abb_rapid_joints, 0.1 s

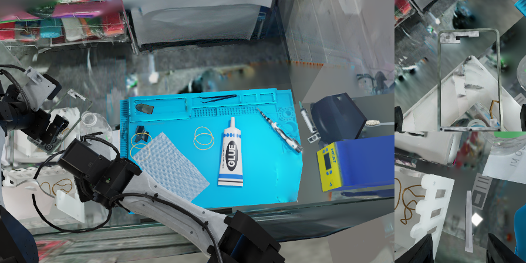R joints 52 136 119 -45 0 39, 355 202 74, 28 37 -88, 26 -92 -30, 46. L joints 12 128 111 -51 21 50, 523 302 98, 42 -27 -87, -65 -76 -8, 98. Camera 109 -1 956, 35 -4 -93, -12 -99 0
T_ROB_R: MoveAbsJ [51.6,135.8,118.8,-45.1,-0.1,39.2], vmax, fine, tool0;
T_ROB_R: g_MoveTo 45.7;
T_ROB_L: MoveAbsJ [12.4,128.0,111.0,-50.6,20.8,49.6], vmax, fine, tool0;
T_ROB_L: g_MoveTo 98.2;

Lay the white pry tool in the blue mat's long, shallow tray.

T_ROB_R: MoveAbsJ [52.1,136.9,119.0,-45.1,0.2,39.5], vmax, fine, tool0;
T_ROB_R: g_MoveTo 27.9;
T_ROB_L: MoveAbsJ [12.6,128.8,111.0,-51.2,20.7,49.9], vmax, fine, tool0;
